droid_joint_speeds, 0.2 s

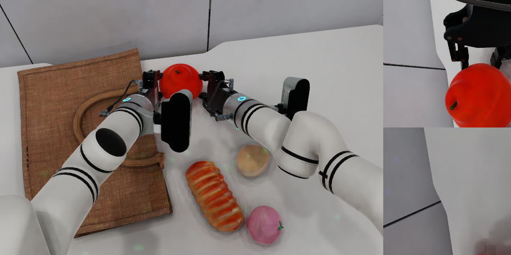R joints 61 128 -96 -13 -22 1 161, 573 -33 42, 75 29 -59, -64 11 -76, 35. L joints -62 -118 138 13 -130 -2 140, 583 61 55, 72 -30 -63, -63 11 -77, 35. Camera 116 71 782, 44 -8 -89, -17 -99 0

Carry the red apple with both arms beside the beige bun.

[0.01, -0.01, -0.03, 0.01, 0.02, 0.00, 0.02, 0.45, -0.02, 0.00, 0.09, -0.02, -0.03, 0.00, -0.11, 0.45]
